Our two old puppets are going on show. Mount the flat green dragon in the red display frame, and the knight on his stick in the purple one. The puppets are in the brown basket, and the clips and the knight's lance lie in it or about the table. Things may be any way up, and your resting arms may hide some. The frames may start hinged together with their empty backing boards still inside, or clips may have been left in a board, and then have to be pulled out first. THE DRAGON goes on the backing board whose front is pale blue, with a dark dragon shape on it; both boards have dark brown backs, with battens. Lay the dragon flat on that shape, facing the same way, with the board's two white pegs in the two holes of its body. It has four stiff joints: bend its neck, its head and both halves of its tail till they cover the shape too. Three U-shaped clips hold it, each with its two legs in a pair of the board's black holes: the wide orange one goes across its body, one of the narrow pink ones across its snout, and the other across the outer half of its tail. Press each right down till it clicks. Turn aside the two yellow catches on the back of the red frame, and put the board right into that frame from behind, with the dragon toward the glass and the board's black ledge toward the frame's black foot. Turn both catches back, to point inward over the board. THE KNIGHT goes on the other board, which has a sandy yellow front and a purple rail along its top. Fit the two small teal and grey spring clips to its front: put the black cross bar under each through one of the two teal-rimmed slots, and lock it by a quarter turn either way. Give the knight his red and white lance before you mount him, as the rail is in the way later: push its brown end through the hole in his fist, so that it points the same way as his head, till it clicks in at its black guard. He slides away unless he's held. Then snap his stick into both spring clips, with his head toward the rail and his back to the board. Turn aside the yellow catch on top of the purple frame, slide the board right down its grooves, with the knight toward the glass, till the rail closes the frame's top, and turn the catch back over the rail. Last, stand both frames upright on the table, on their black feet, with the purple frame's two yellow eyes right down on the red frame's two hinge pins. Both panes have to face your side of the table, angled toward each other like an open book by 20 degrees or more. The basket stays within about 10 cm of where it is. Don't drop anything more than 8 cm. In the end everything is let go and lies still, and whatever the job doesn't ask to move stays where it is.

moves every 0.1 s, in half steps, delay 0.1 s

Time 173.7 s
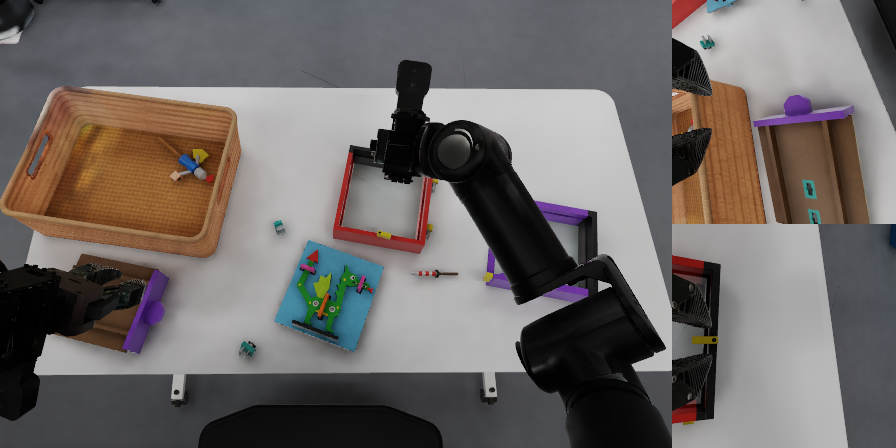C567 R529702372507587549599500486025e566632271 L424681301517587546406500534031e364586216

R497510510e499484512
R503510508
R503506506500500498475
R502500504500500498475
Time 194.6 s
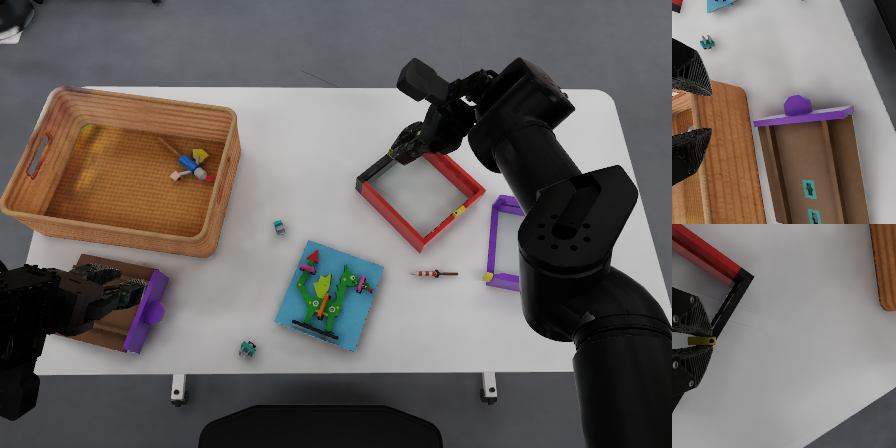C567 R529704373454587517532499595008e556614282 L424681301517587546406500534031e364586216

R498498502
R496498502
hold
hold
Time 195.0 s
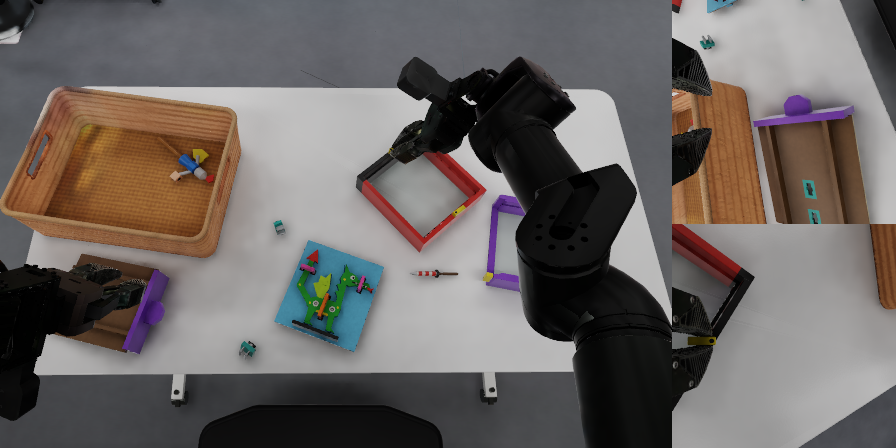C567 R529704374454587518532498595008e555614283 L424681301517587546406500534031e364586216

hold
hold
hold
hold
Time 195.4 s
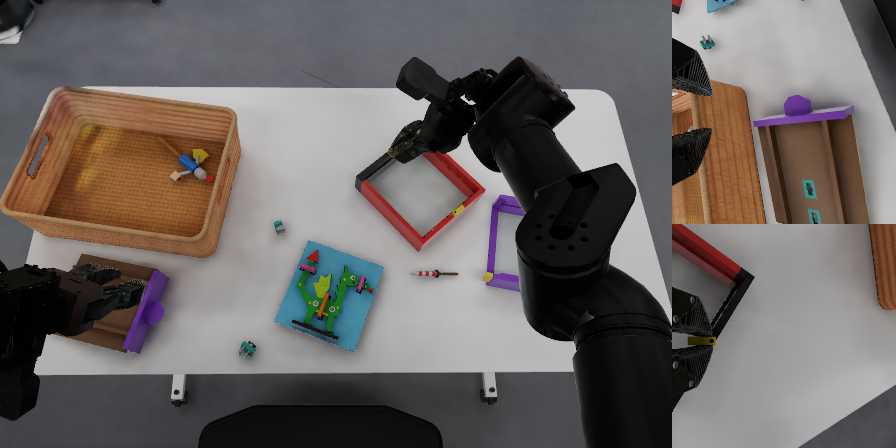C567 R528704374454587517532498595008e555614283 L424681301517587546406500534031e364586216

hold
hold
hold
hold
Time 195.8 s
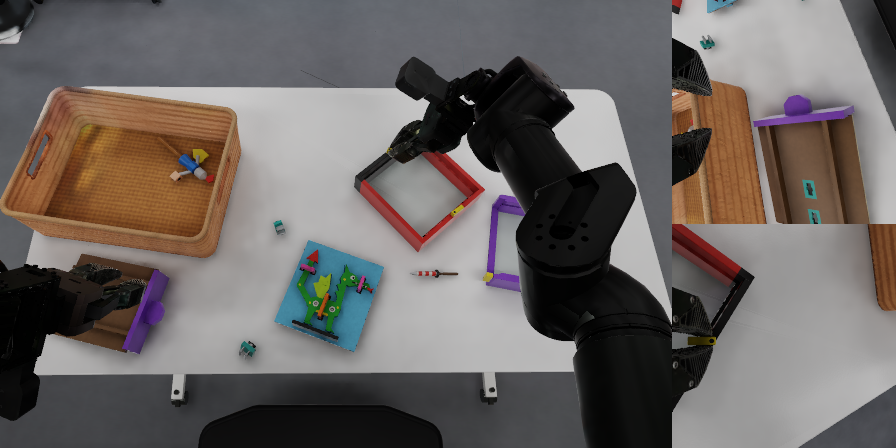C567 R528704374454587517532498595008e556614283 L424681301517587546406500534031e364586216

hold
hold
hold
R502498500500512500493
R504496498500524500493
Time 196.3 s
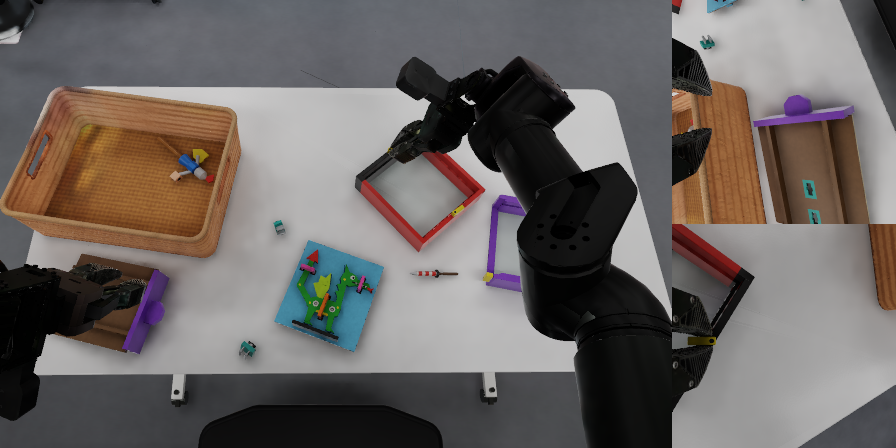C567 R529704374454587519534498594008e558613283 L424681301517587546406500534031e364586216

R501492492500526500493
R487494489500526502493
R485496490500528504493
R495496493500530502493
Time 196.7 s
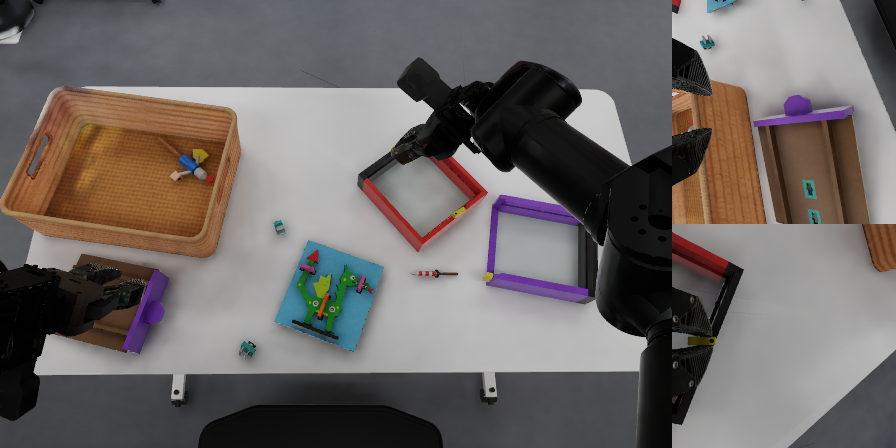C567 R530704374460587528554497584008e572606282 L424681301517587546406500534031e364586216

R496496496500528502493
R492496495500524502493
R494498497500512502493
R494502495
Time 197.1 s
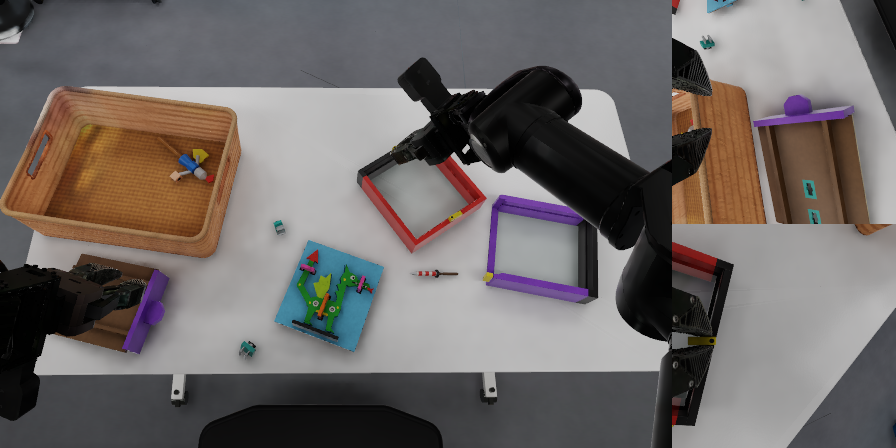C567 R530703373466587536569497573008e577605281 L424681301517587546406500534031e364586216

R496502498
hold
R496502498
R496502498
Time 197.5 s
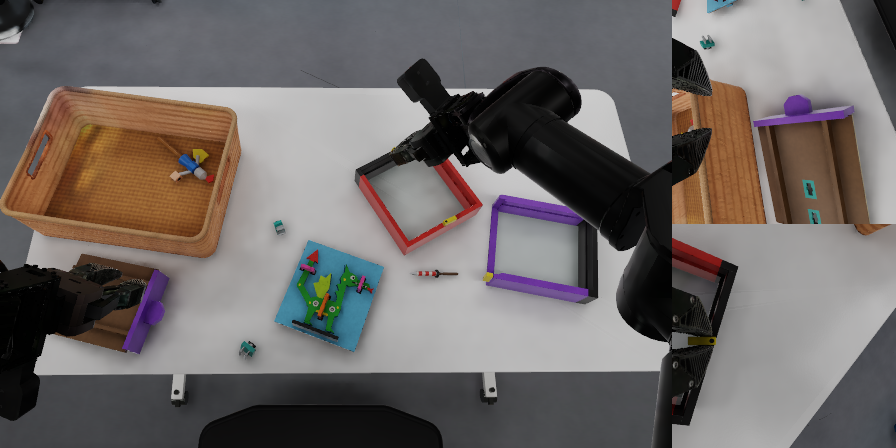C567 R530703373465587536569498572008e577605281 L424681301517587546406500534031e364586216

hold
hold
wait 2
R502498500500512500493
R502498500500524500493
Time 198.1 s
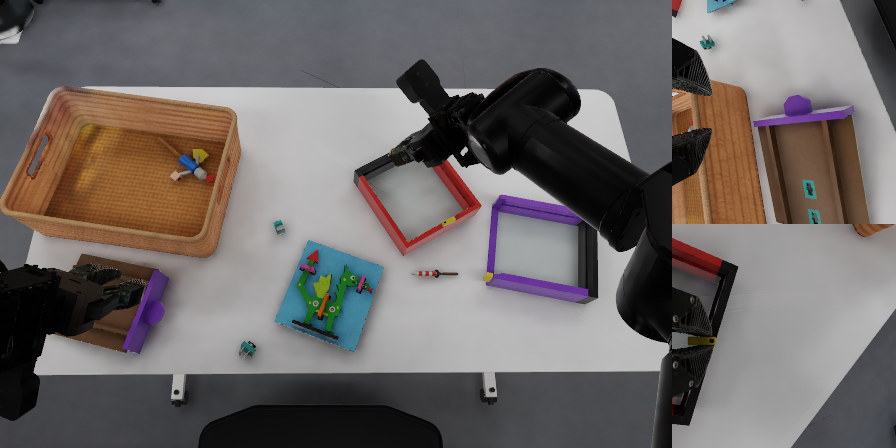C567 R530703373466587536570498571008e577605281 L424681301517587546406500534031e364586216

R498498496498532502493
R497498494498534502493
R497498494500536500493
R496500496500536500493
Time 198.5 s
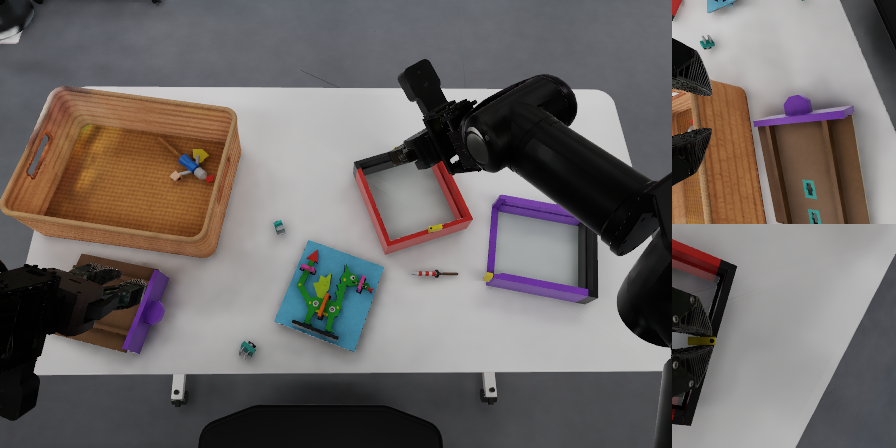C567 R531703373476587543585497553008e579607280 L424681301517587546406500534031e364586216

R495500493498534502493
R497500494498534502493
R493500491500534502493
R489502491500534504493e495538487
